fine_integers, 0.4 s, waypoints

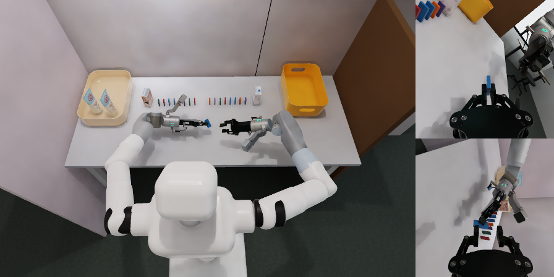R 463 -139 144, 18 92 -35, 26 30 92, 31. L 534 -51 83, -1 -99 -17, -68 -12 72, 6. Camera -193 -46 1184, 50 -1 -87, -3 -100 -1
46304,-13912,14415,4991,25296,17918,3086,53352,-5063,8308,16463,-6600,5420,606

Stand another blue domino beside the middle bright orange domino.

46363,-11969,13507,1538,22946,19227,2572,50116,-3878,10515,15839,-4401,2804,0
